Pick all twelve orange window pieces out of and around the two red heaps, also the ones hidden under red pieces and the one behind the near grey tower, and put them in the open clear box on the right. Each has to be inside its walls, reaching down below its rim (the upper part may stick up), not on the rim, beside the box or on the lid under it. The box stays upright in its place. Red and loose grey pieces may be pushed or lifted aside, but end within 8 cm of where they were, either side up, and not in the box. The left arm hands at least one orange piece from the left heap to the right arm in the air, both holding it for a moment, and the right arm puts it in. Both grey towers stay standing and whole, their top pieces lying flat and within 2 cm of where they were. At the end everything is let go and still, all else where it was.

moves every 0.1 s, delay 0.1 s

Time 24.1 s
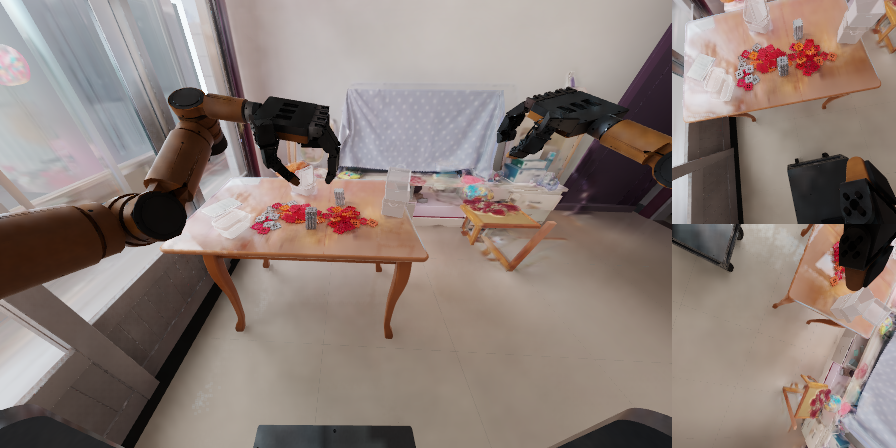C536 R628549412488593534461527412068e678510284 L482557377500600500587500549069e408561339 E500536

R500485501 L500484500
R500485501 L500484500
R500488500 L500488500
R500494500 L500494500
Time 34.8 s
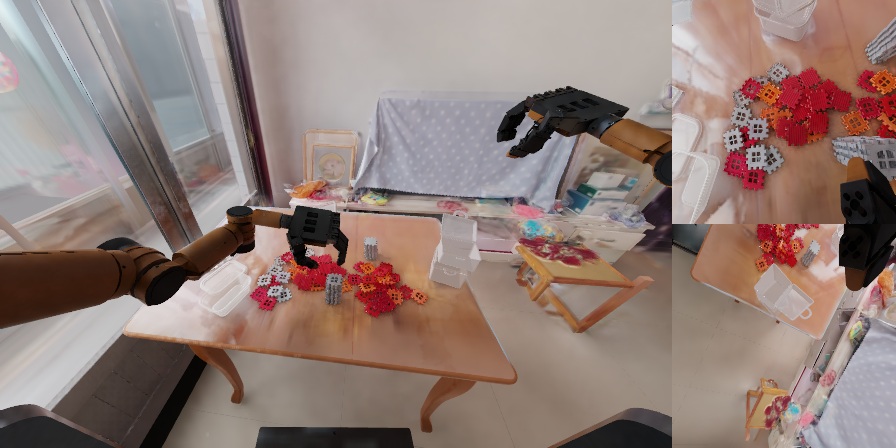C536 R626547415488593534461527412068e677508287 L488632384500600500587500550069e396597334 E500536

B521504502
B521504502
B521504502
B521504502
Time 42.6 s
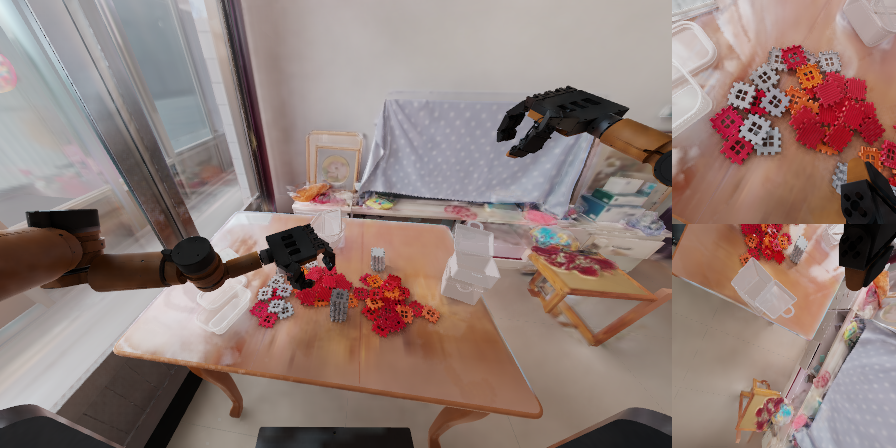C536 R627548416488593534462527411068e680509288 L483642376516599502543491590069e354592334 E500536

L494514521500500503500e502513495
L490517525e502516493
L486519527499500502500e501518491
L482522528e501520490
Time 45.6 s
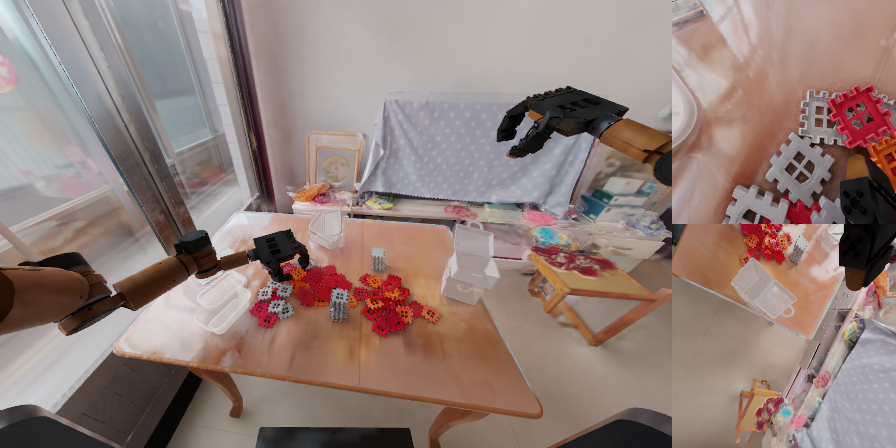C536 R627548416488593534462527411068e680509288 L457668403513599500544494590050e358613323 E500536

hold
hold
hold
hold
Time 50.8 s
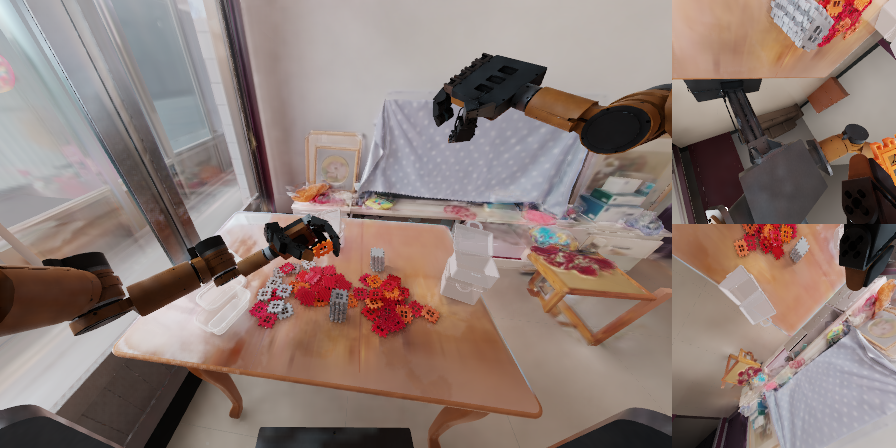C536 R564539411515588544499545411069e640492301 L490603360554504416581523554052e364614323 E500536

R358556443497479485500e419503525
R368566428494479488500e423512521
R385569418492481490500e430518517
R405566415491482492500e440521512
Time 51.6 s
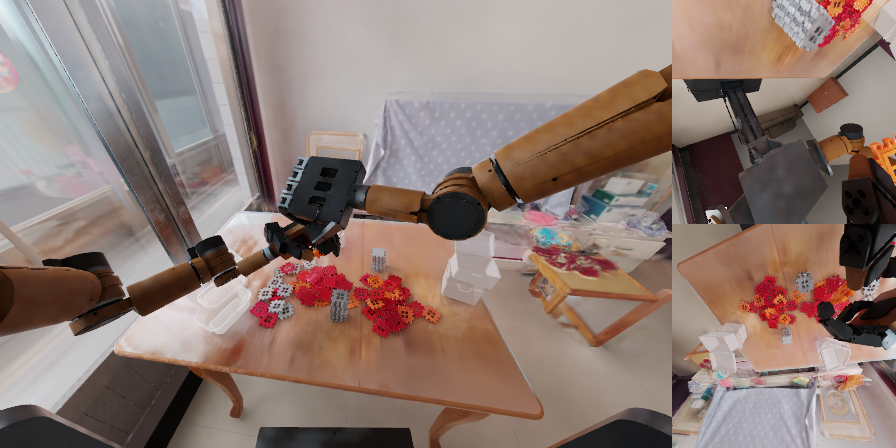C536 R485580356519591537548525416069e592499310 L489602359553504415582523552052e363612325 E500536

R498502497
hold
hold
hold
R501504502500500500463
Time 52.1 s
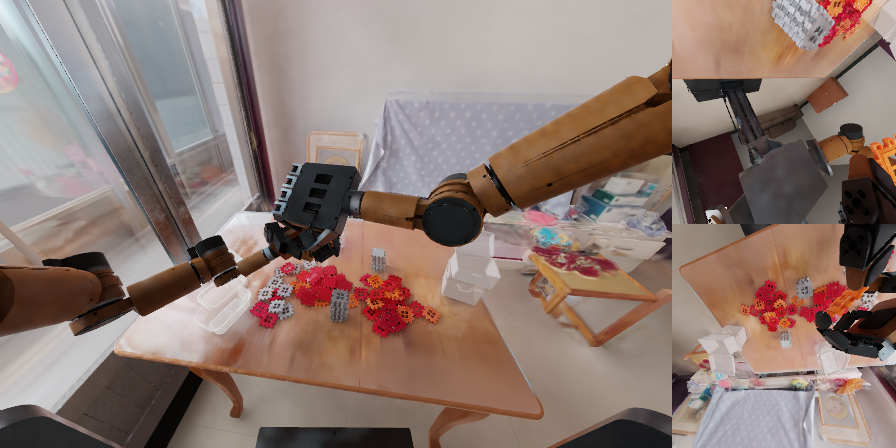C536 R485581355519591537548524416069e590500311 L489602359553504415582523552052e363612325 E500536

R501509504500500500463
R502510504
R502509503
R501507503
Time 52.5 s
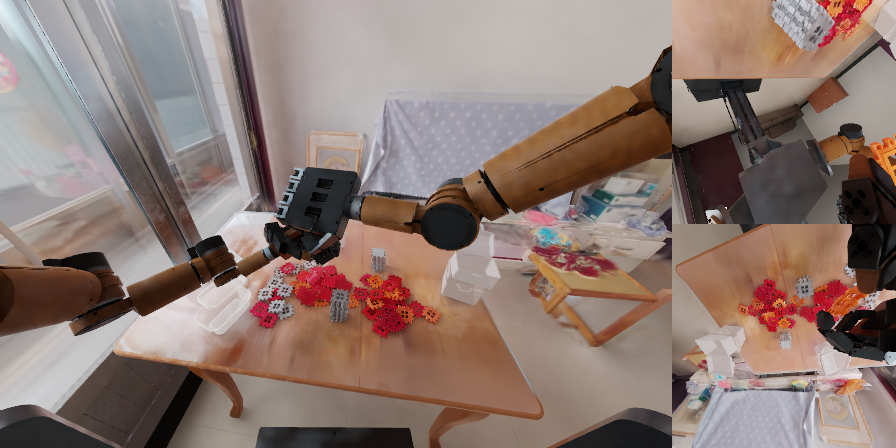C536 R486585357518591537548524416031e590502312 L489602359553504415582523552052e363612325 E500536

R501506502
R502506502
R502506502
R501505502
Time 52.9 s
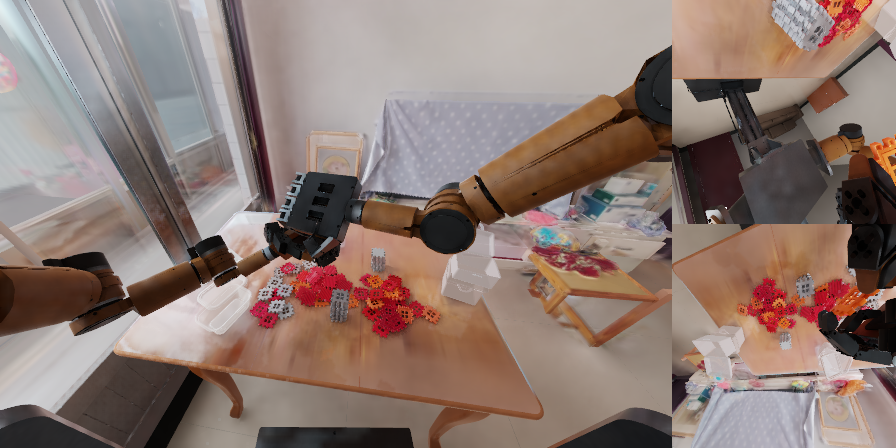C536 R486587358518591537548524416031e589504314 L489602359553504415582523552052e363612325 E500536

R501505501
R501504501
R501504501
R501503501
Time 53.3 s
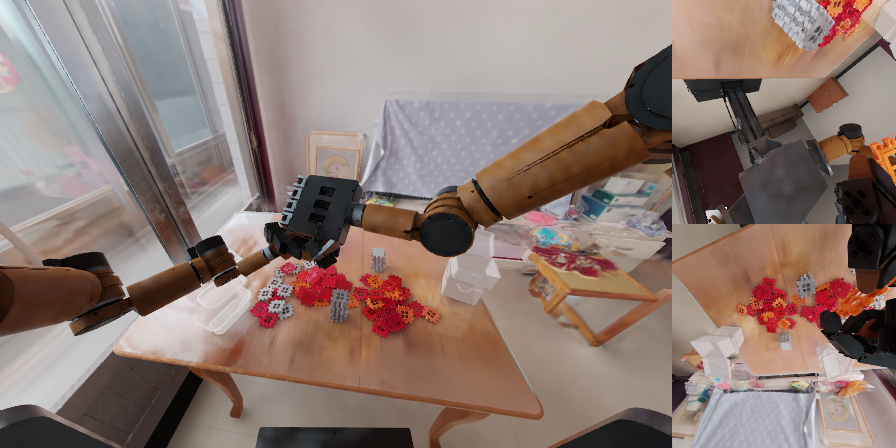C536 R487589358518591537548524416031e589505315 L489602359553504415582523552052e363612325 E500536

R501503501
R501503501
R501503501
R501502501
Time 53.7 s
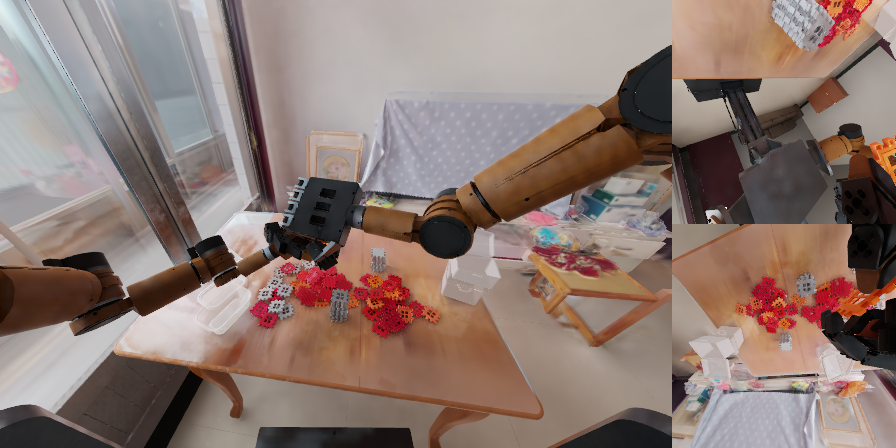C536 R487591358519591537548524416031e589505315 L489602359553504415582523552052e363612325 E500536

R501502501
R500502501
R500502501
R501502501
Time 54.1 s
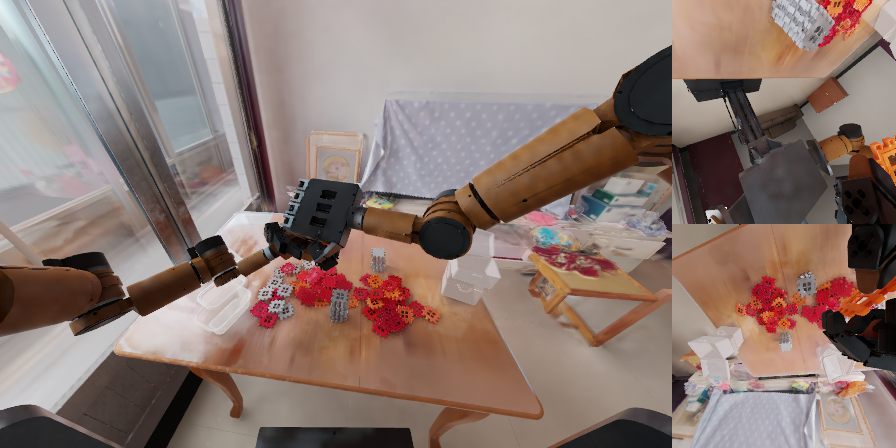C536 R487591359519591537548524416031e589506316 L489602359553504415582523552052e363612325 E500536

hold
R500501500500500500491
R500502500500500500491
R501502501
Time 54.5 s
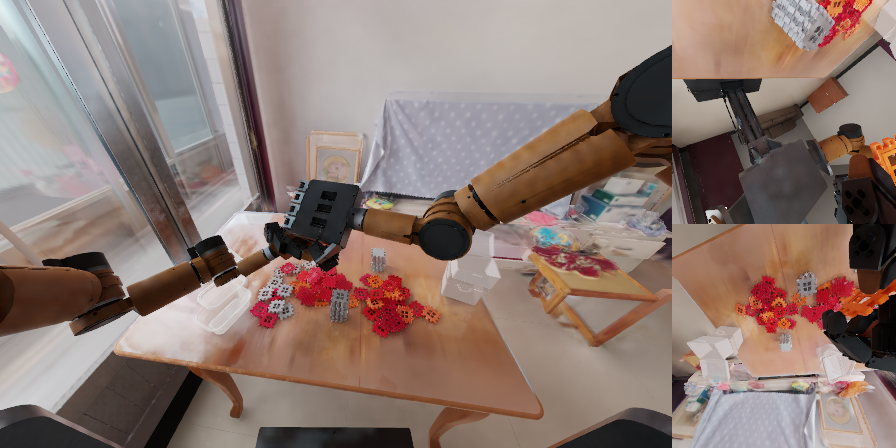C536 R487592359518591537548524416020e588506316 L489602359553504415582523552052e363612325 E500536

hold
R500500500500500500493
R500500500500500500493
hold
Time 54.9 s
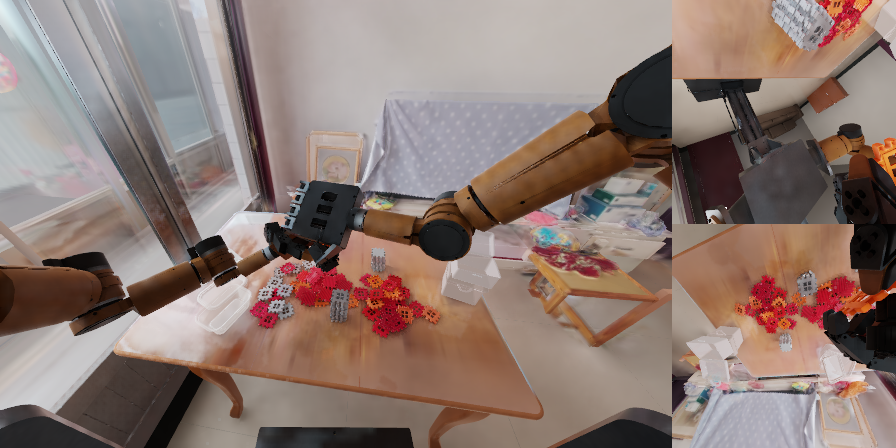C536 R487593359519591537548524416013e588507316 L489602359553504415582523552052e363612325 E500536

hold
hold
hold
R500500500500500500496
R501501501
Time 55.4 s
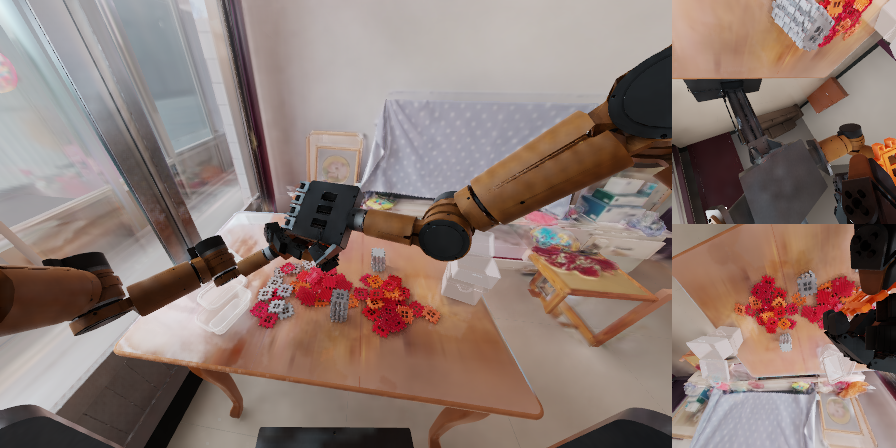C536 R488593359519591537548524416006e588507316 L489602359553504415582523552052e363612325 E500536

hold
hold
hold
hold
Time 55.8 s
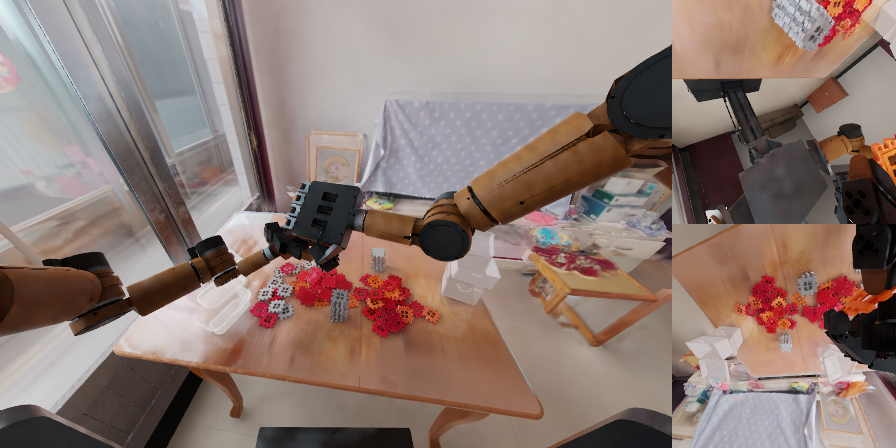C536 R488593359519591537548524416007e588507317 L489602359553504415582523552052e363612325 E500536

hold
hold
R500501500500500500495
R501501501500500500495
L500500500500500500518
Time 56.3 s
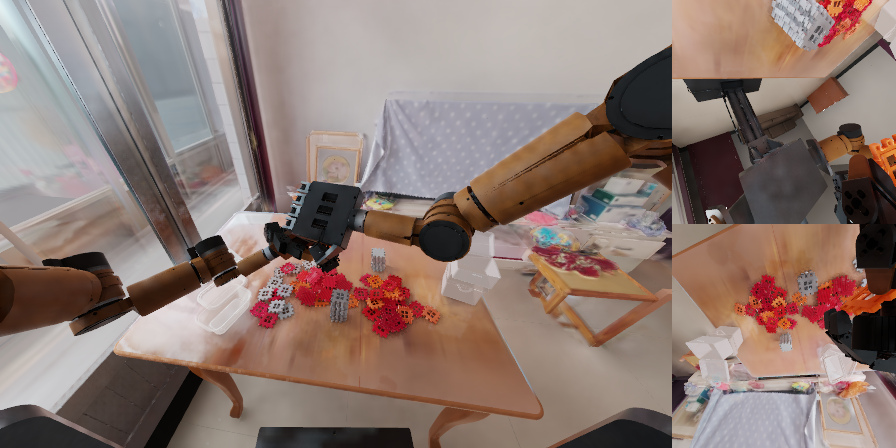C536 R488593360519591537548524416000e588507317 L489601359553504415582523552052e363612325 E500536

L500500500500500500518
L500499500500500500505
hold
hold
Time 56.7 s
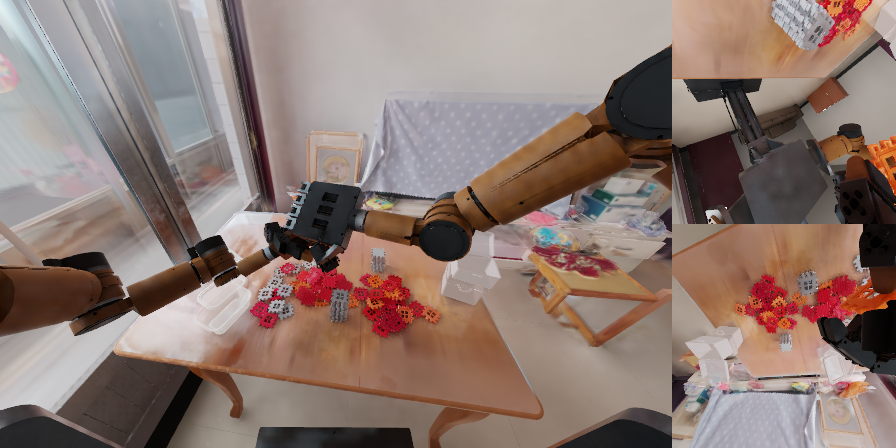C536 R488593360519591537548524416000e589507317 L489602359553504415582524552069e363612325 E500536

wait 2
L497502502
L494504504
L495503504
L497504504
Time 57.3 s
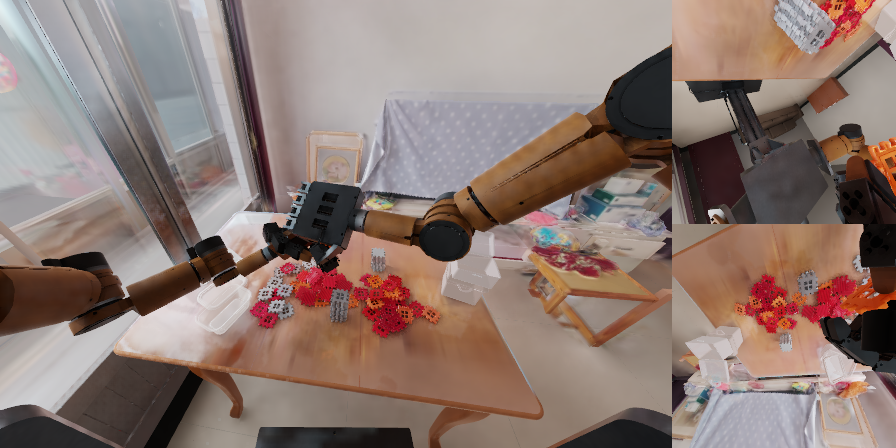C536 R488593360519591537548524416000e589507317 L487603360553504415582524552069e363612325 E500536

L498505504
L498505504
L498504504
L498504503
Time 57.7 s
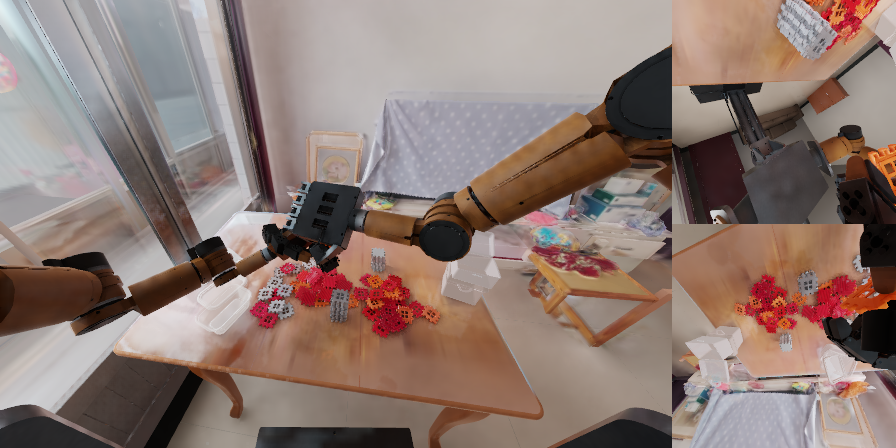C536 R488593360519591537548524416000e589507317 L486605362553504415582524552069e364612325 E500536

L498504503
L499503503
L499502503
L499502502
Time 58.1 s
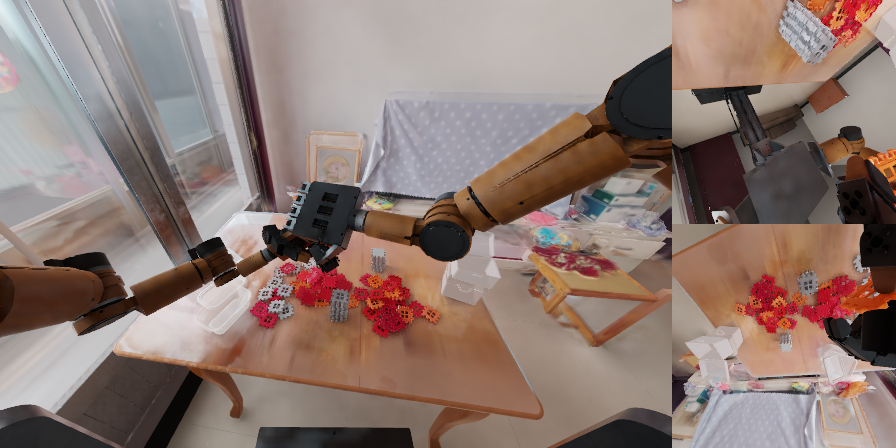C536 R488593360519591537548524416000e589507317 L486607363553504415582524552069e365612325 E500536

L499502502
L499502502
L499502502
L499501501
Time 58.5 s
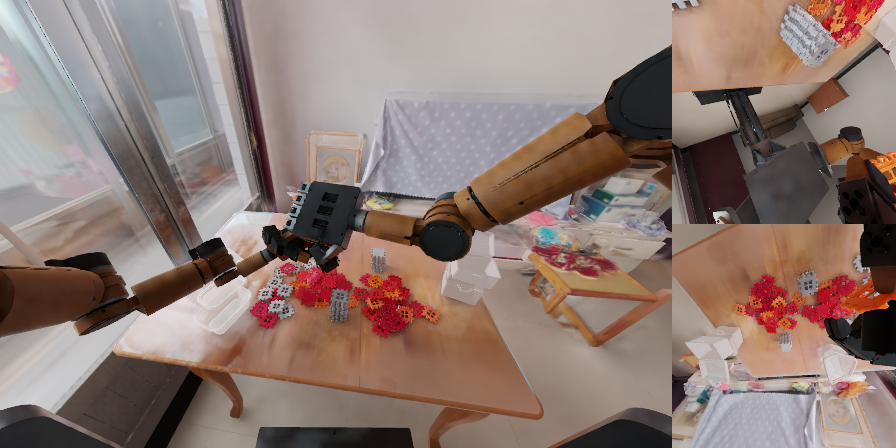C536 R488593360519591537548524416000e589507317 L485608364553504415582524552069e365612325 E500536

L499501501
L499502501
L500501502
L500501502
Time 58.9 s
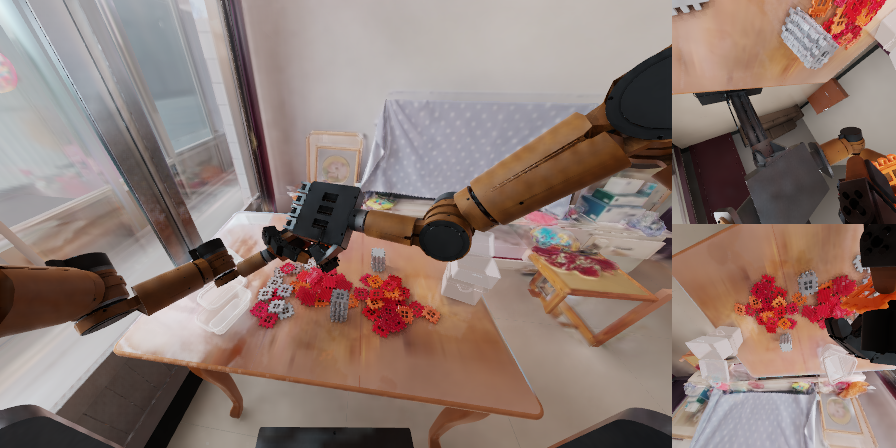C536 R488593360519591537548524416000e589507317 L485609365553504415582524552069e366612325 E500536

L499501501
L499501501
L499502502
L499501502
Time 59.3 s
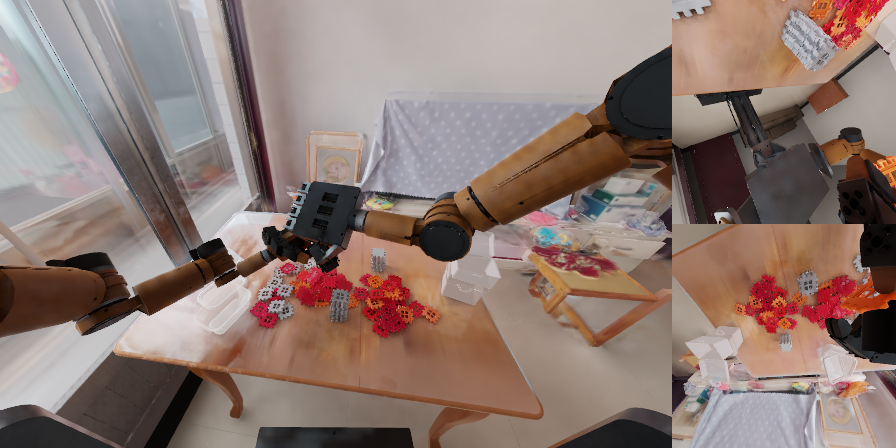C536 R488593360519591537548524416000e589507317 L485609365553504415582524552069e366612325 E500536

L500501501
hold
hold
hold
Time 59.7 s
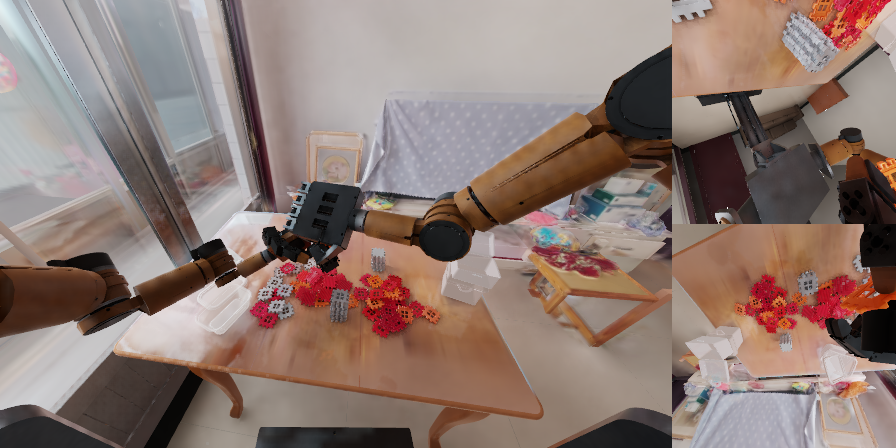C536 R488593360519591537548524416000e590507317 L485610365553504415582524552069e367612325 E500536

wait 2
R505496508500502502500e504499502
R521485530499510506500e514495504
R545472557498520510500e527491506
R572462578498529515500e540488507
R602457590499537518500e550487506
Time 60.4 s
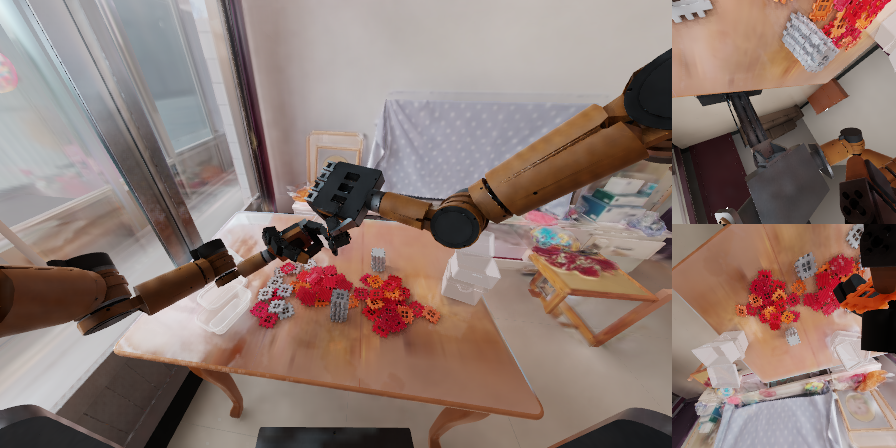C536 R507582382513594530518528406000e601504319 L485610365553504415582524552069e367612325 E500536

R631457589500542520500e558488503
R655464577500545520500e563490500
R593482539500526511500e537495498
R598489524500526510500e537497496
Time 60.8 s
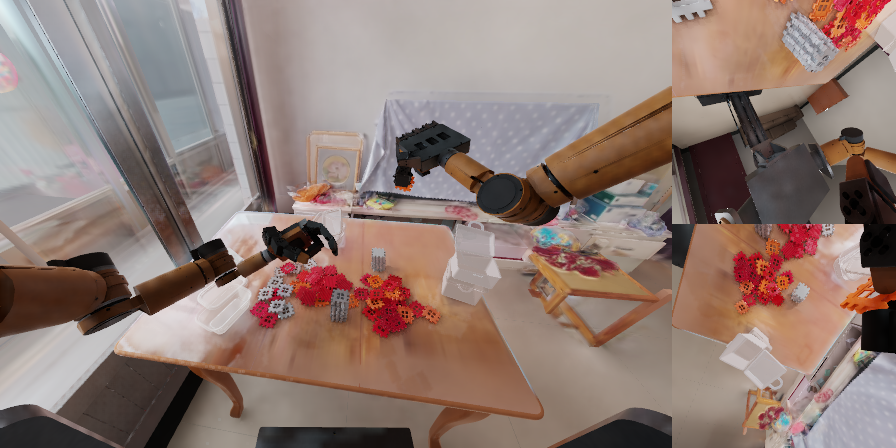C536 R559569411505597526460525412000e624500319 L485610365552504415582524552069e367612325 E500536

R650492522499540514500e553498493
R660502506498542514500e557501490
R634510488497536510500e547504490
R598513481497527507500e535504491
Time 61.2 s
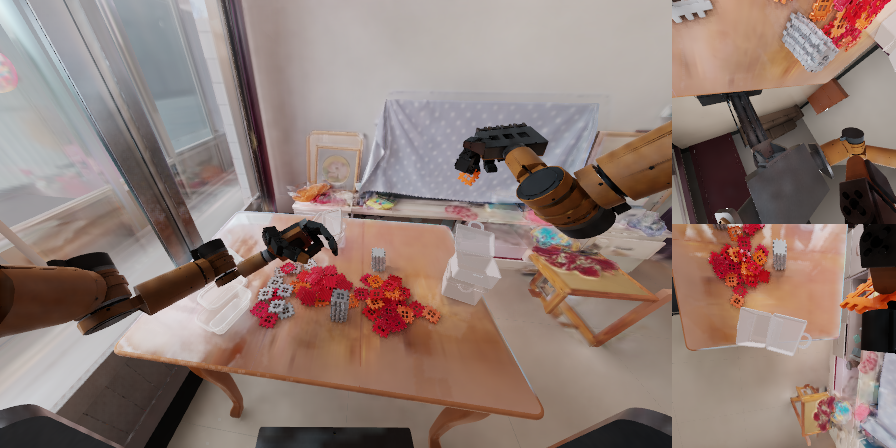C536 R621569413501598522415512449000e640500316 L485610365553504415582523552069e367612325 E500536

R555509485499515504500e521503494
R520503494499505501500e508501498
R504501499
hold
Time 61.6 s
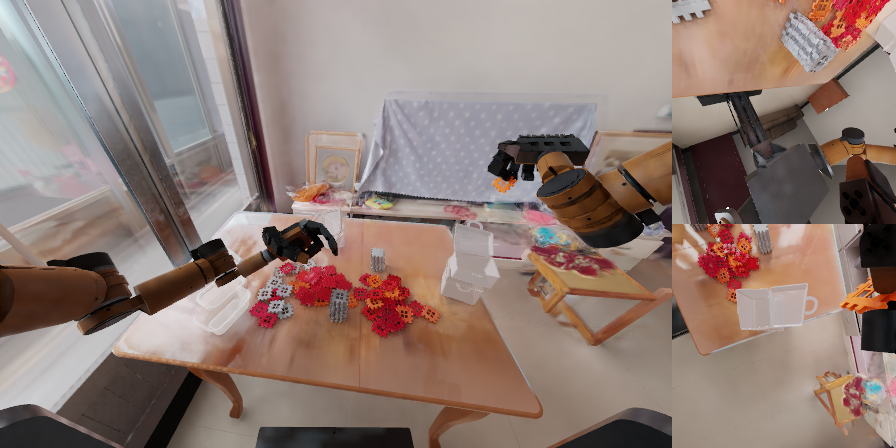C536 R635571410500598520408508461000e648501314 L485610365553504415582523552069e367612325 E500536

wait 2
R515496497501504500500e504499497
R556491487501515500500e516498488
R602489469500527500500e531498476
R628495446499535501500e541502467
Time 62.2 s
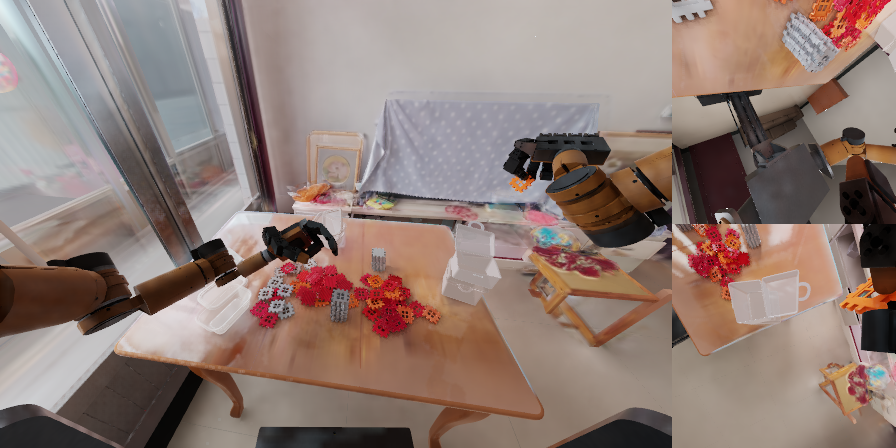C536 R659568403505598520402509482000e655502308 L485610365553504415582523552069e367612325 E500536

R631508424496539504500e546508464
R615525410492538507500e547515464
R587537409491533509500e541520469
R555538424491525509500e531519477
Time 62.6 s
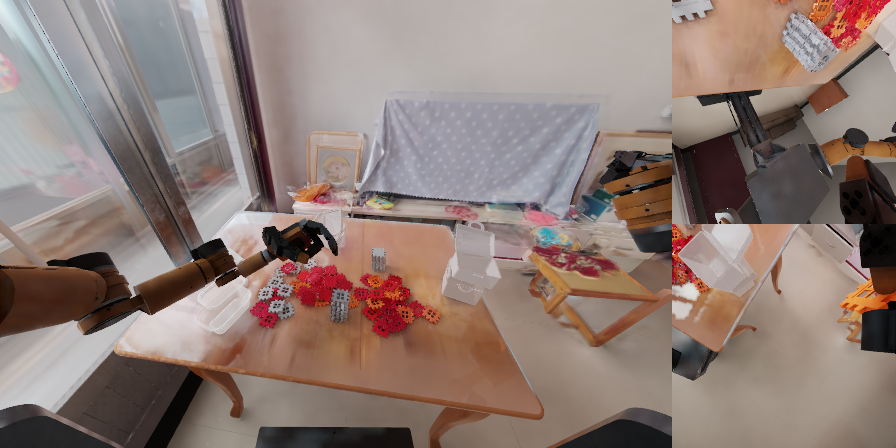C536 R708578365504600506407502537000e671506295 L485610365553504415582523552069e367612325 E500536

R527525453494515506500e518513488
R509509483498506502500e507506497
R501501498
hold
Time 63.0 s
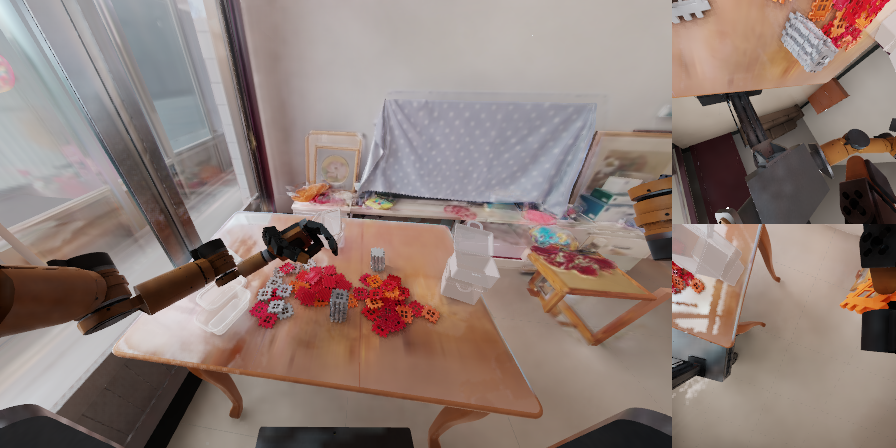C536 R715584354500600500413500549000e678510291 L485610365553504415582523552069e367612325 E500536

hold
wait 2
L505497494501500499500e502504496
L518491477503499494500e512517484
L529481461505497488500e525532467
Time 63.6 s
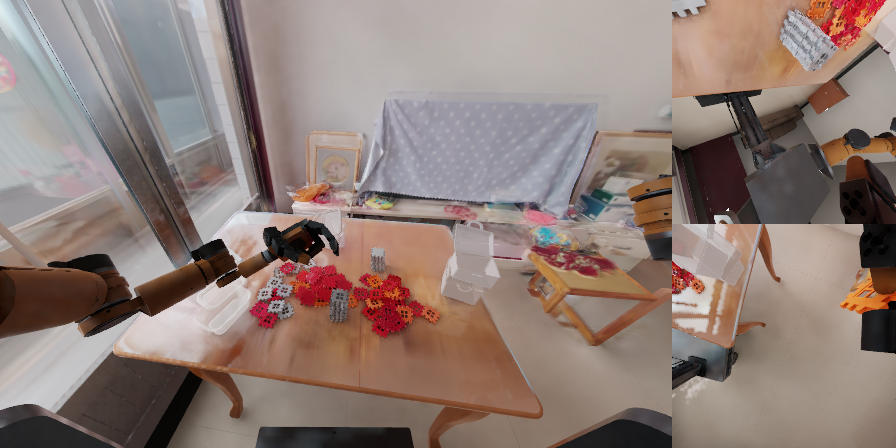C536 R715584354500600500413500549000e678510291 L488608361554505416582519554069e370617319 E500536

L530469458506493485500e534539450
L521461470507485484500e539539437
L506461491506477485500e540532430
L490470511504472489500e539521430
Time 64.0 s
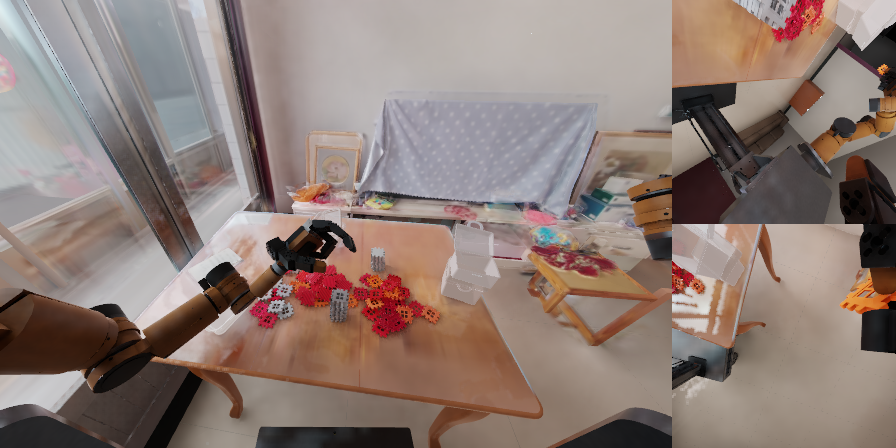C536 R715584354500600500413500549000e678510291 L497593349572500430570494571069e384630298 E500536

L478482524502471494500e534512437
L474493527500474498500e526504451
L481500519499484499500e515500470
L492501507499495500500e506499489
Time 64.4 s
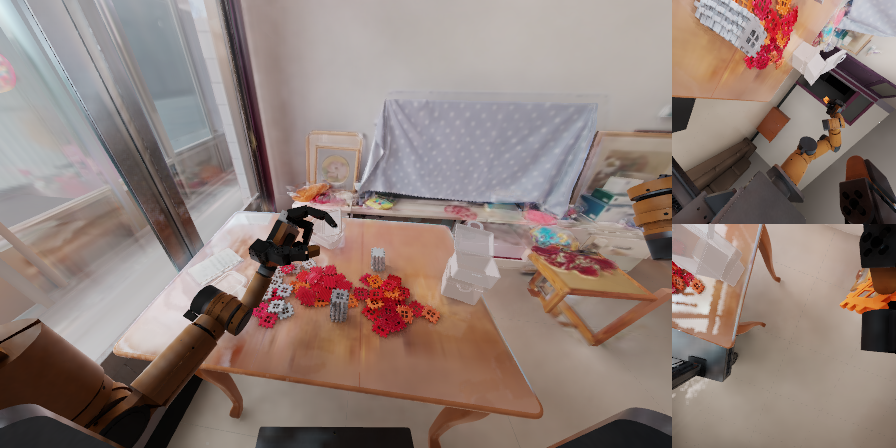C536 R714584354500600500413500549000e678510291 L488589359592497460540490591069e395634277 E500536

L498500501
hold
hold
hold
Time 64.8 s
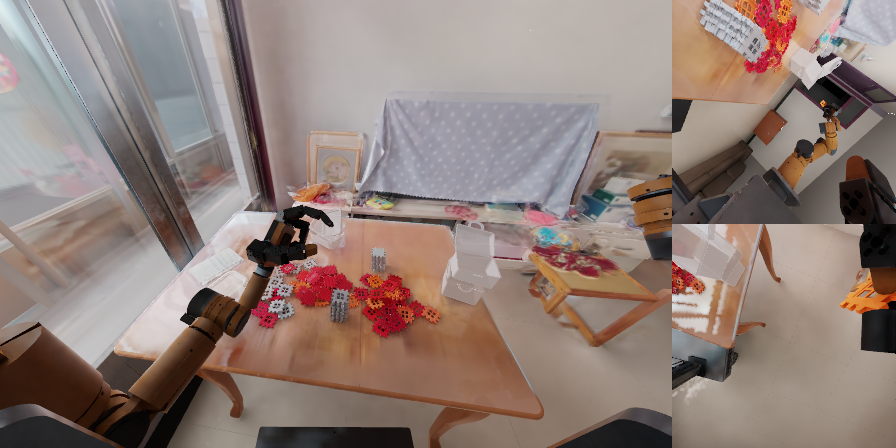C536 R715584354500600500413500549000e677510292 L488589359592498460539490591069e395634275 E500536

B500505505
B499510509
B499515513
B498519515
B498521517
B497521518
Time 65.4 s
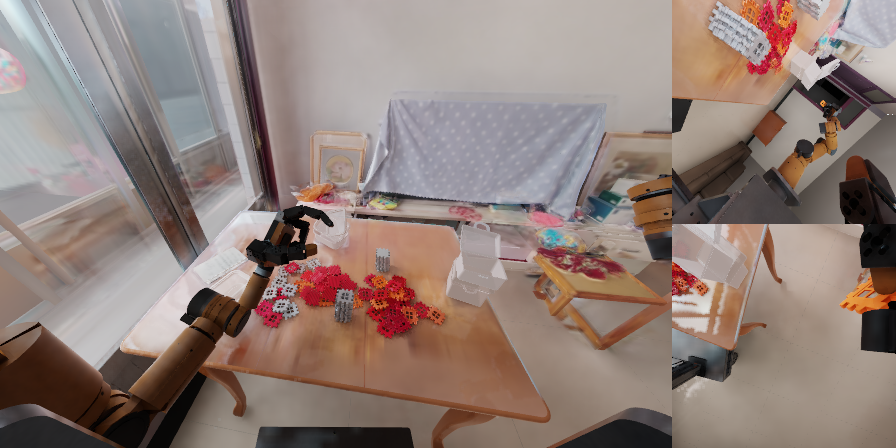C536 R713585358500600500411500546000e678511295 L486590357593498463537490592069e397635271 E500536

B497521519
B497521520
B497521520
B497521520
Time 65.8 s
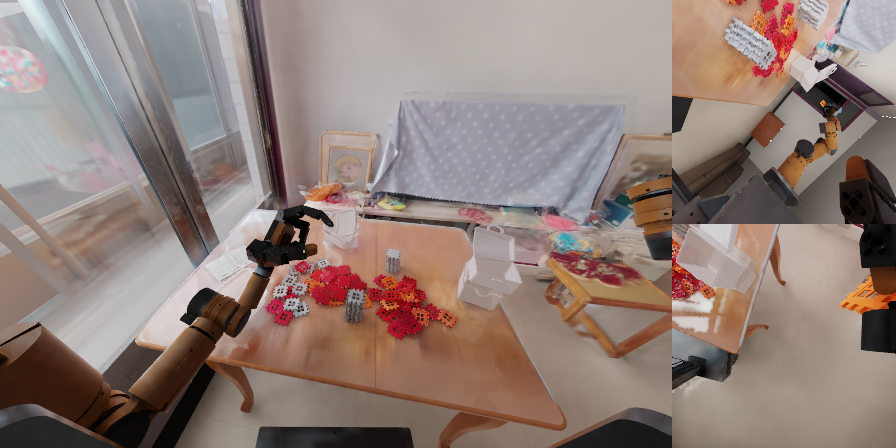C535 R714584357500600500412500548000e678510294 L487589359592498461538490592069e396634274 E500536

B497521520
B497521520
B497521520
B497521520
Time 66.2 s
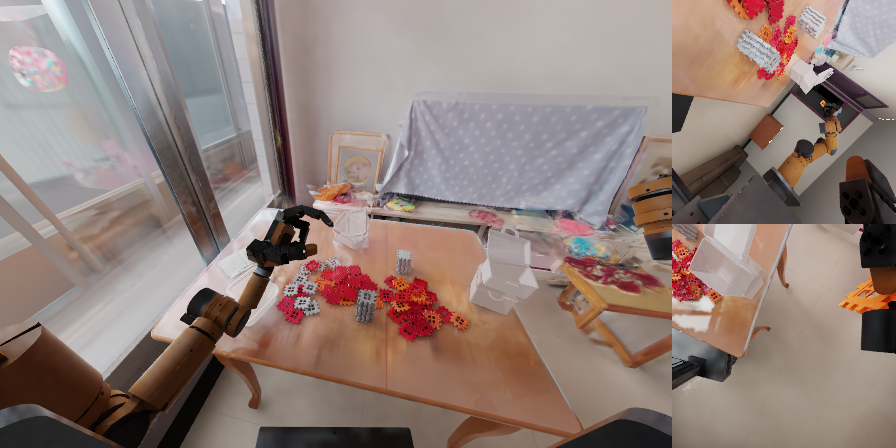C536 R716585356500600500412500548000e680511293 L489589358592498461538490592069e398635273 E500536

B497521519
B497521519
B497522520
B497522520
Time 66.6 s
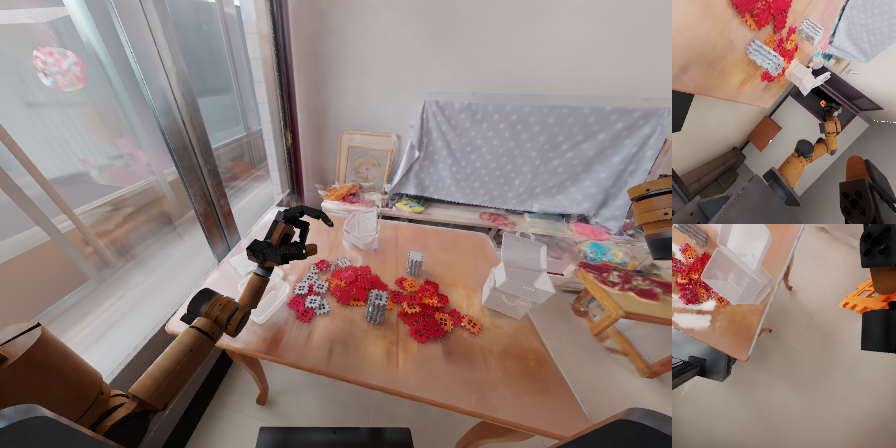C536 R714584354500600500412500548000e678510292 L488589357592498461538490592069e396634272 E500536

B497522520
B497521520
B497521520
B497521520
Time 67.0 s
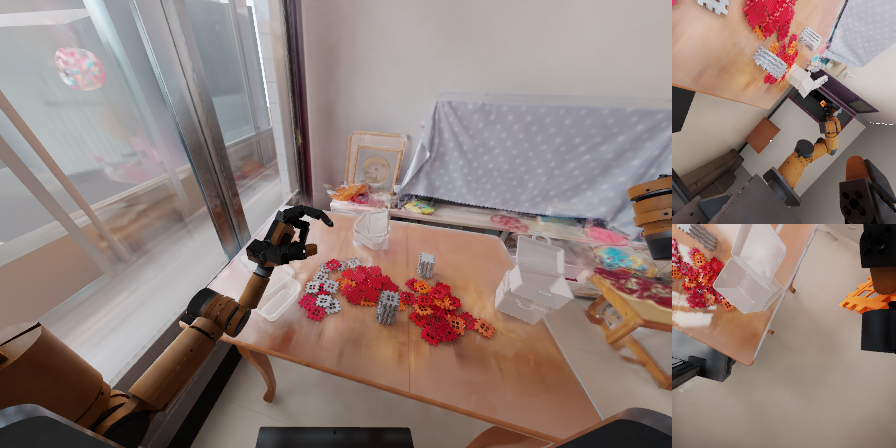C536 R711585358500600500412500548000e675511295 L485590360592498461538490592069e394635276 E500536

B497521520
B497521519
B497521519
B498521520
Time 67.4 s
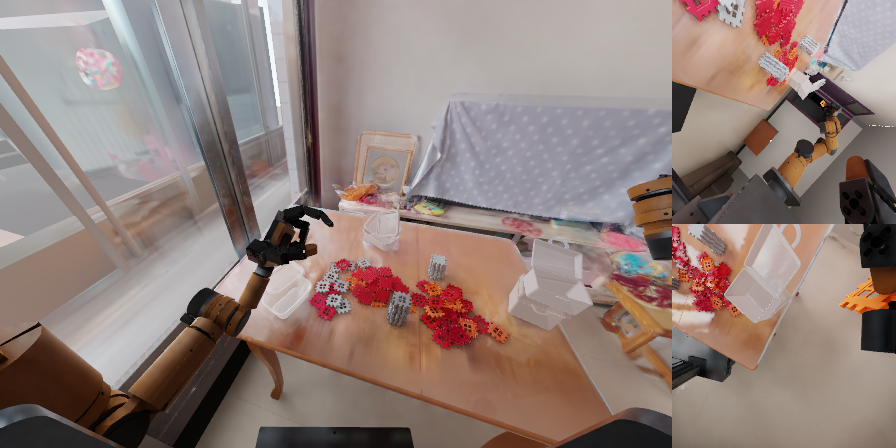C535 R713584356500600500412500548000e677510293 L487588358592498461538490592069e396634274 E500536

B498522520
B498522520
B497522520
B497522520
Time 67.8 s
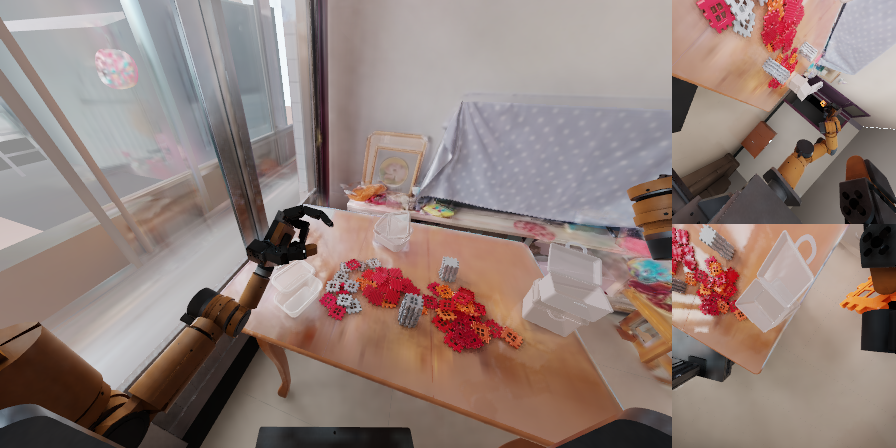C536 R715587355500600500411500546000e680512291 L489591354593498463537490592069e399637268 E500536

B497521520
B497521520
B497521520
B497521520
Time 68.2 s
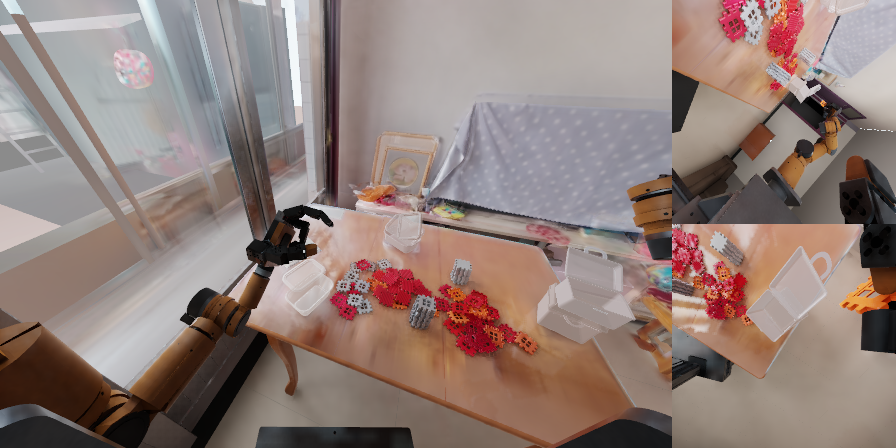C536 R717586355500600500412500548000e680512292 L490591357592498461538490592069e399636273 E500536

B497521519
B497522519
B498522519
B498522520
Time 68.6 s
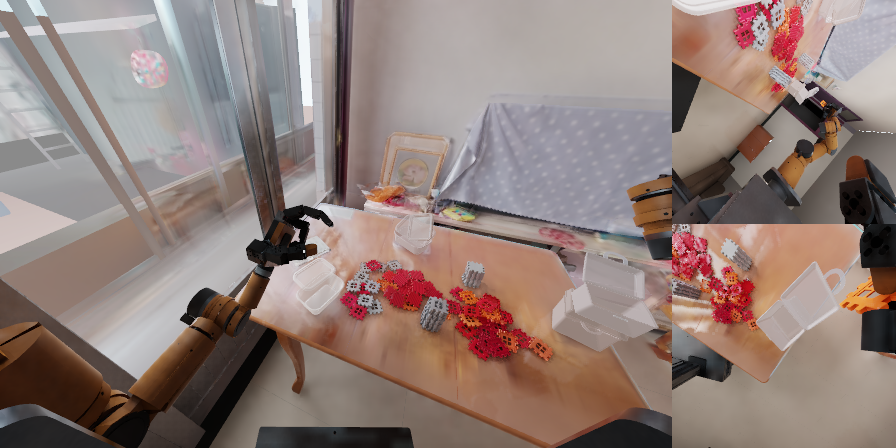C536 R712585356500600500412500547000e676511293 L485590358592498462538490592069e395635273 E500536

B498522520
B497521520
B497521520
B497521520
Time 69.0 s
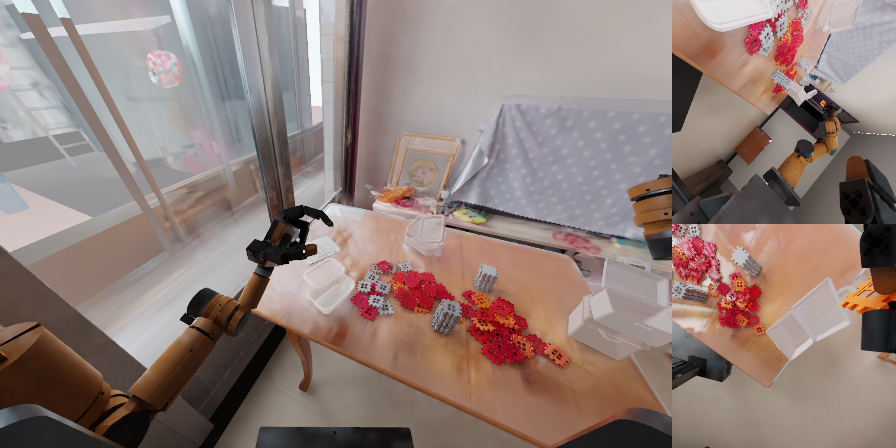C536 R714585356500600500412500547000e678511293 L487590358592498462538490592069e396635273 E500536

B497521520
B497522520
B498522520
B498522520
